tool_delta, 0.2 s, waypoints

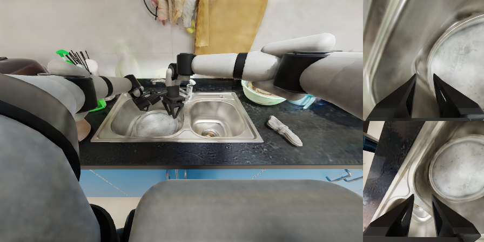R -44 364 395, -5 96 -29, -59 20 78, 39. L -235 467 569, 3 94 34, 63 25 -74, 37. Base. Camera 426, 0 72 70, 100 1 0

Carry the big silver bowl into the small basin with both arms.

R512500527505501497501 L500500500501500499501 B500500500
